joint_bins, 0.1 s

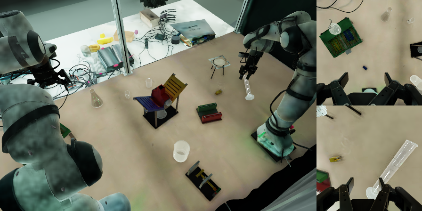R joints 11 14 -38 -132 24 121 -35, 404 -677 105, -17 33 -93, -20 -93 -30, 64. L joints -1 -5 -4 -92 0 85 -1, 514 494 498, -6 0 -100, -4 -100 0, 88. Camera -189 381 1154, 52 -29 -80, -49 -87 0

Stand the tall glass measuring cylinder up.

126 133 128 133 128 124 138 184 128 128 128 128 128 128 128 255
